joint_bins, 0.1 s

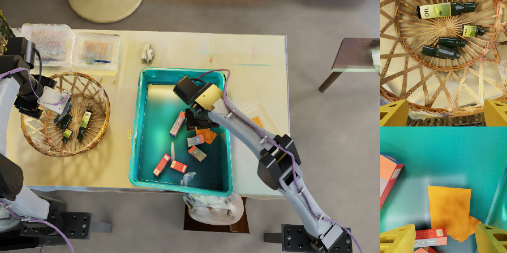R joints 48 146 135 -76 1 36, 340 -31 52, 5 2 -100, 20 -98 -1, 50. L joints 4 103 96 -80 -2 111, 340 433 181, 5 4 -100, -96 28 -4, 63. Camera -7 -13 1116, 30 2 -95, 6 -100 0

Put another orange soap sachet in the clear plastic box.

128 129 128 128 128 128 140 128 128 128 128 128 128 174
